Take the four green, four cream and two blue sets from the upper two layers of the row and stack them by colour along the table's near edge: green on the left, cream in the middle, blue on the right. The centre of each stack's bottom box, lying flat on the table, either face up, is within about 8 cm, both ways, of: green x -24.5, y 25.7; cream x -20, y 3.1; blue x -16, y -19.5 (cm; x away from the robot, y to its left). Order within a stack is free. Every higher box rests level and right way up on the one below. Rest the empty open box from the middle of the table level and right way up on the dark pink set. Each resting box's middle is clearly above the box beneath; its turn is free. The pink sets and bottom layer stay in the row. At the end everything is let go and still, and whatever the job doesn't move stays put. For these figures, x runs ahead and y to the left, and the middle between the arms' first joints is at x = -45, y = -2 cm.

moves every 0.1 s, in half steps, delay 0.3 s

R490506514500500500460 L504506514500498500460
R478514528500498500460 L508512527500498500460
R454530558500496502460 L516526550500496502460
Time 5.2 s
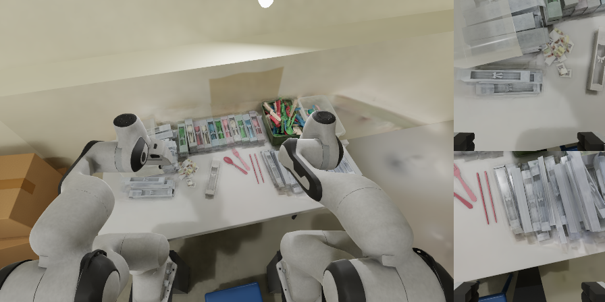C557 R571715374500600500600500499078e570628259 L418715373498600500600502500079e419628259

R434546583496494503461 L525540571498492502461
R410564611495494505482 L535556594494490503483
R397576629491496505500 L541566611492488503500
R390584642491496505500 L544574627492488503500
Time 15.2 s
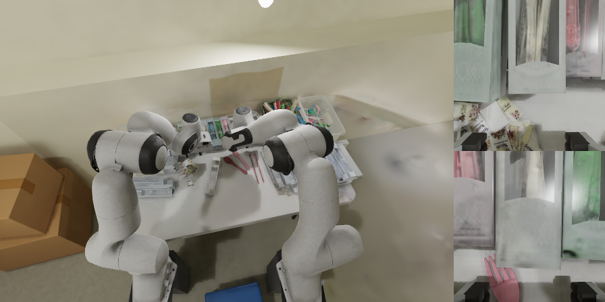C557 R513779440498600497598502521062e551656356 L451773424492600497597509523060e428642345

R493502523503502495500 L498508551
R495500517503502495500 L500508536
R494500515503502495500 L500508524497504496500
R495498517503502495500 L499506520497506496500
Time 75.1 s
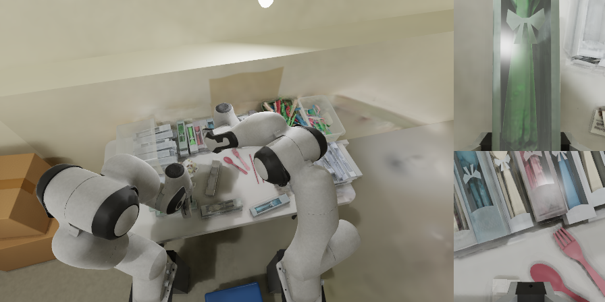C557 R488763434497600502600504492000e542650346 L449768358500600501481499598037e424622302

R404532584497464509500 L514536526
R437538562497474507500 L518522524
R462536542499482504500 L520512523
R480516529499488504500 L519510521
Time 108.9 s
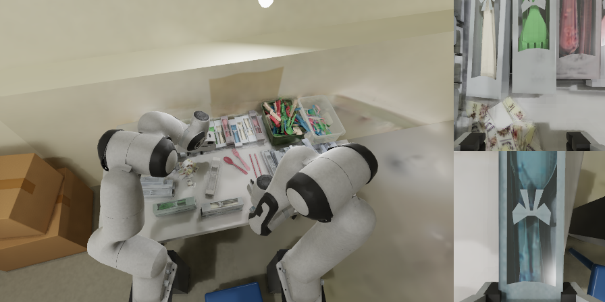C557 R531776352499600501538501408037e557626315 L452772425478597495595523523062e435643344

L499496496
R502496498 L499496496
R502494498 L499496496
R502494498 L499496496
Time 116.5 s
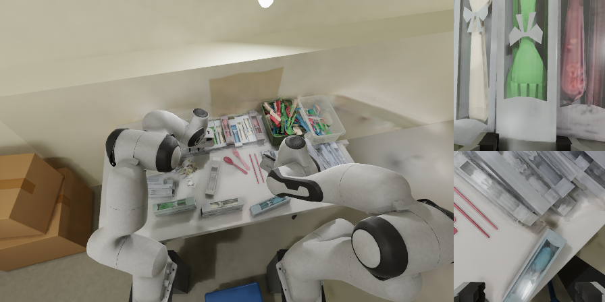C557 R555742372498600499584502446069e587624280 L449777435477597495595524522039e435650351

R544500524498470490500 L567426318503442495490
R528500514498480490500 L566456300503434495490
R517500507498488490500 L561470294503428495490
R511500504499492492500 L542474303505422495490
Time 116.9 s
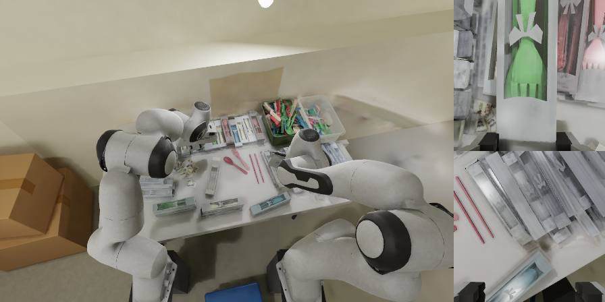C557 R565740377497600501595503468069e589624281 L456762427479597492591522534039e435641341

R508498501499494492500 L526472314507416495490
R508498501499494494500 L502468330508412497490
R508498501499496494500 L484466343510412496490
R506498501497496494500 L464464360508410499490
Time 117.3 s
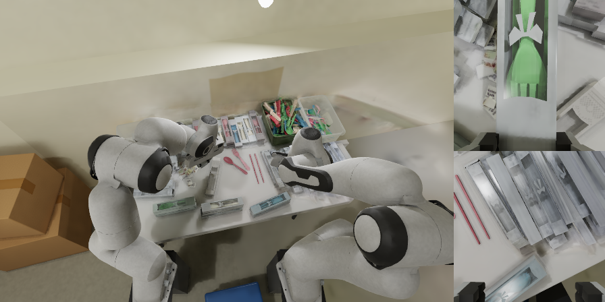C557 R567740379498600500596502472069e588624282 L466762401484597485574522564039e435633329

L454466372508410499490
L445468383508412499490
L442470390508414499490
L442476402508422501490
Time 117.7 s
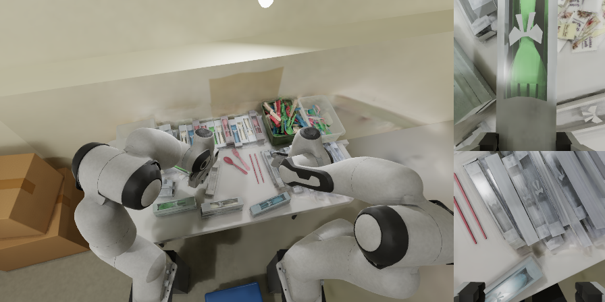C557 R568740379500600500597500475069e589624282 L466761381491598480540522589039e432627317

L444484412508428501490
L453508430508444499490
L463530445508460499490
L472538462506474499490
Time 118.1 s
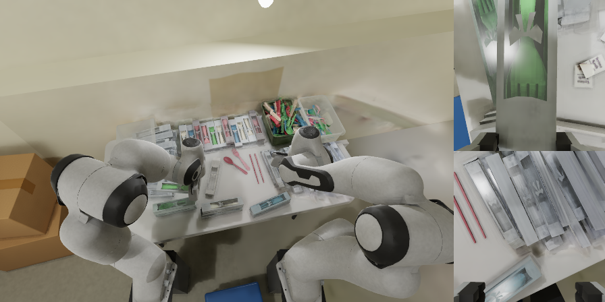C557 R568740379501600499597499476069e589624283 L461760368499598479501521598039e427623307

L480540473504484501490
L487528482502488502490
L492520487502490502490
L494510489502492502490
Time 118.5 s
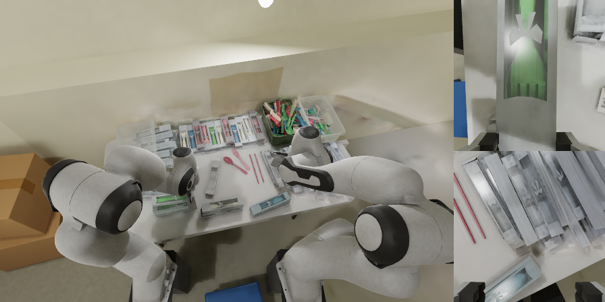C557 R568740379501600499597499475069e589624283 L456763362503598481484519597039e425623304

L496504488502492500490
L496500488502492500490
L496500490502494500490
L496500488
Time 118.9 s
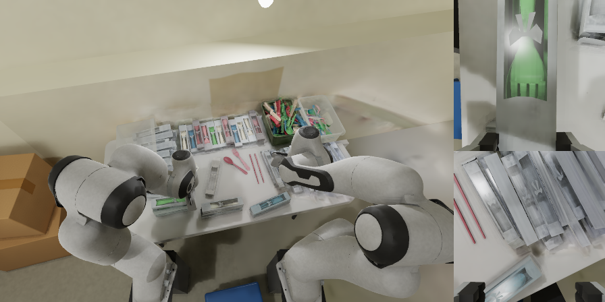C557 R568740379501600499597499475069e589624283 L455766361503598481483519597039e427623307

L496500488
L495498493
L495496497
L496494501
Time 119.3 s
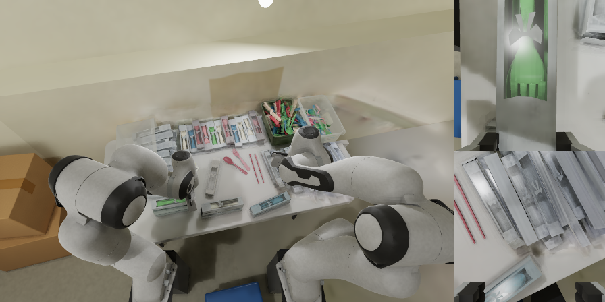C557 R568740379501600499597499475069e589624283 L456767360504598482481519596039e427623307

L498494500
L500494500
L502494500
L502494500
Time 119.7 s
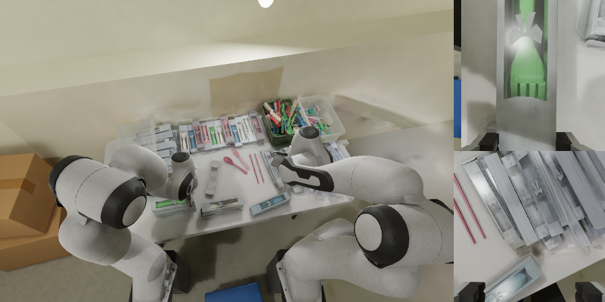C557 R568740379501600499597499475069e589624283 L455767360504598482480519596039e427623307

L500494500
L500496498
L500496498
hold
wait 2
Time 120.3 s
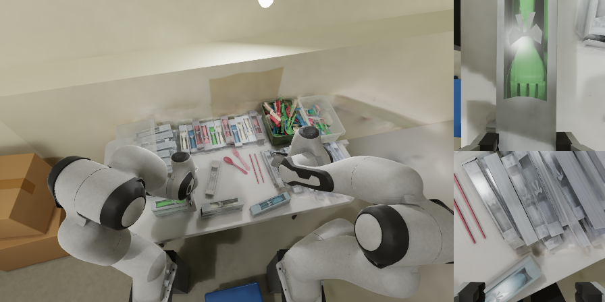C557 R568740379501600499597499475069e589624283 L455766360504598482480518596039e426623306

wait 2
L500504498
L500508498
L500508500
L500510500
L502510502498500500524
L502508502498500500524
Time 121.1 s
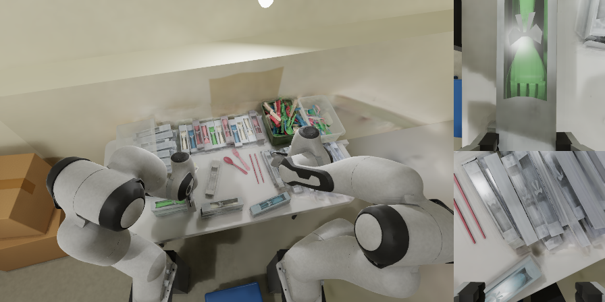C557 R568740379501600499597499475069e589624283 L455766360504598483480518596039e426623306

L502508502500500500523
L502508502500500500505
L502508502
L502508502
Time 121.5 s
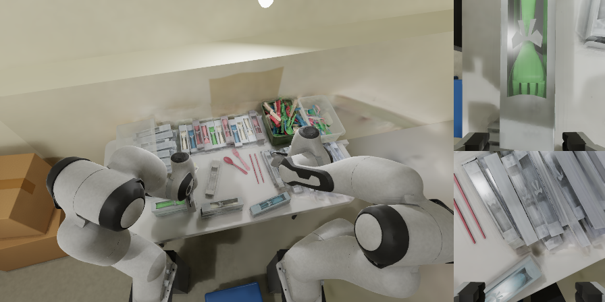C557 R568740379501600499597499475069e589624283 L455766360504598482480518596059e426623305

L500508502
L500508502
L500508502
L500490502
L500470502
L499430506498502500500
L498390510500504500500
L485386561502528502500
L468398604506550501500
L451432641506568501500
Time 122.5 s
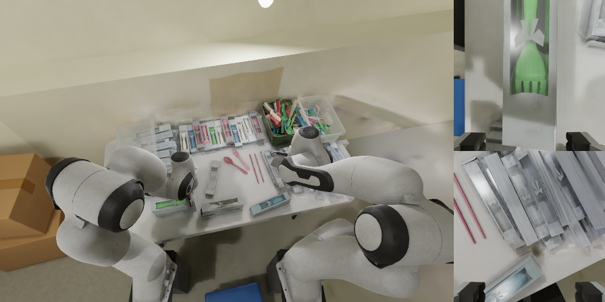C557 R568740379501600499597499475069e589624283 L456765359504598481480520596062e425623304

L442466661505578503500
L439492671501582504500
L444510675499582506500
L449520680497584507500
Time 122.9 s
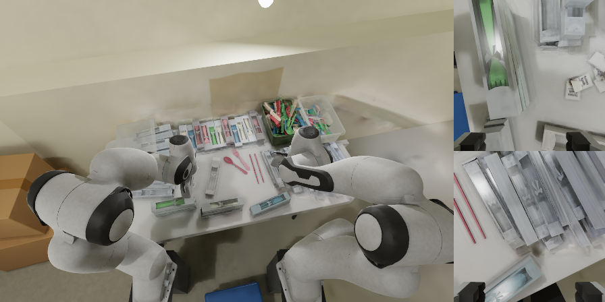C557 R568740379501600499597499475069e589624283 L453751373502599485505515599062e422622299

L449524682497584509500
L447522682497584509500
L445520683499584506500
L443518683499584506500
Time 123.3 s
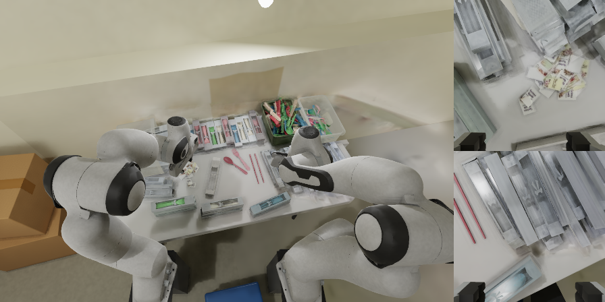C557 R568740379501600499597499475069e589624283 L446750400496599490550511586062e424626315

L441516683499584506500
L444516673499580506500
L449518666499574506500
L458530636499560506500
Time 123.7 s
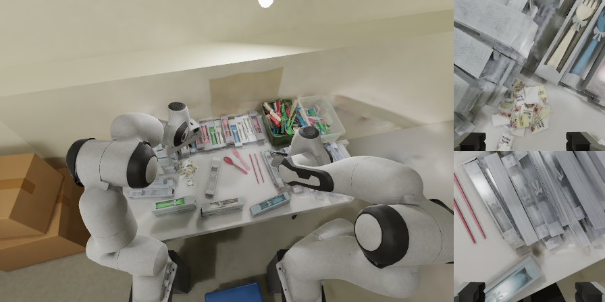C557 R568740379501600499597499475069e589624283 L441753422494600494579509561062e426632331

L466540610499548506500
L475542573497532507500
L481536545497518507500
L484518529499510506500
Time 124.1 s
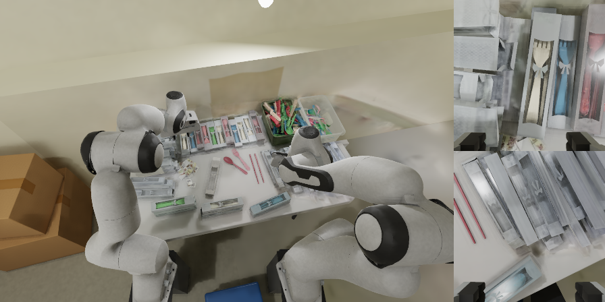C557 R568740379501600499597499475069e589624283 L435758445493600498596507527062e425643346

L485500521501506508500
L483486519501506508500
L482482517503506508500
L482482517503504506500
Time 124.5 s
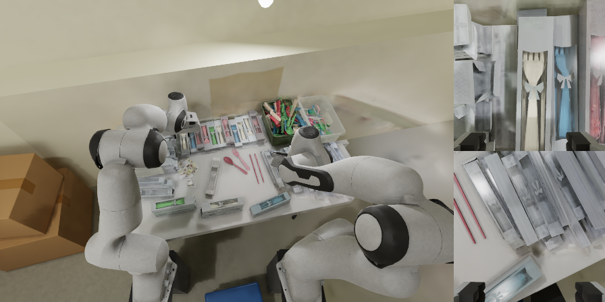C557 R568740379501600499597499475069e589624283 L435765448493600497597508521062e425649351

L482484515501504506500
L484486513
L489490506
L494494501
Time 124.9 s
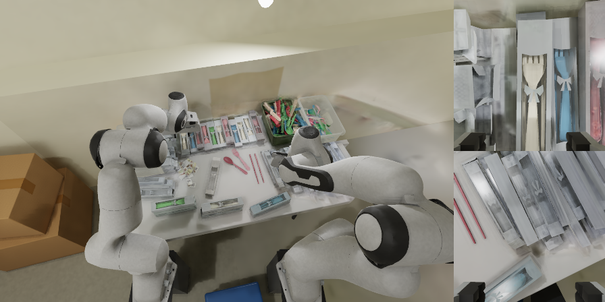C557 R568740379501600499597499475069e589624283 L434764450491600498598509520062e425649352

hold
hold
hold
hold
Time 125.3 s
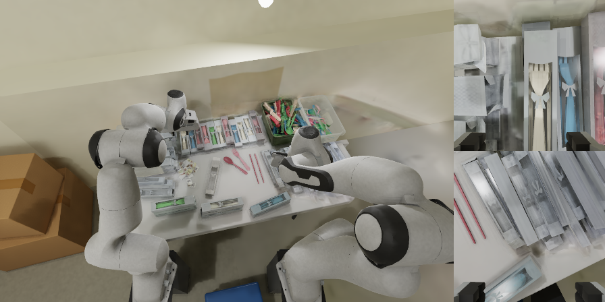C557 R568740379501600499597499475069e589624283 L432763451490599498598510519062e425649352

hold
L510514502
L519528503
L521542505
L519554507
L514558510
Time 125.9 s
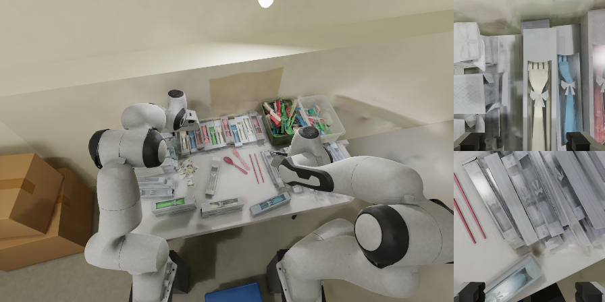C557 R568740379501600499597499475069e589624283 L433763451490599497598510519062e425649352

L510560513
L508558511504498501500
L508556511507498503500
L508550511507496503500
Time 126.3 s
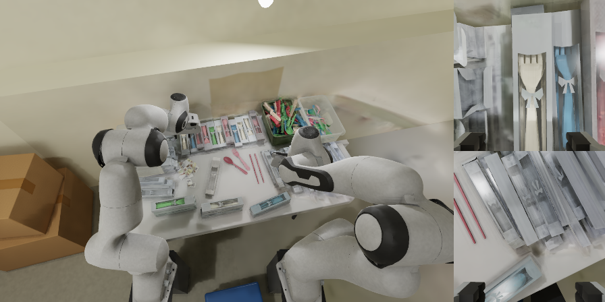C557 R568740379501600499597499475069e589624283 L435770450490599496598510517062e425653355

L506546511507496503500
L506532511505496503500
L506518511505496503500
L504508512505496503500
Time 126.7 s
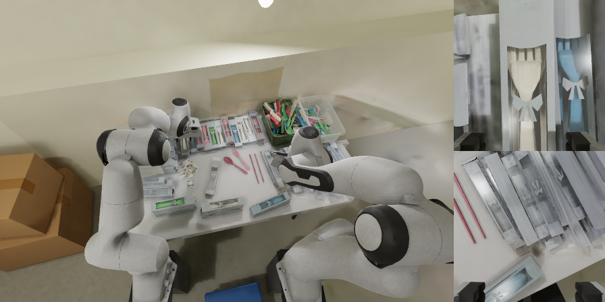C557 R568740379501600499597499475069e589624283 L435777450491599496598510517062e425656357

L504504510507496503500
L503504508507496503500
L503504508505496503500
L503506504
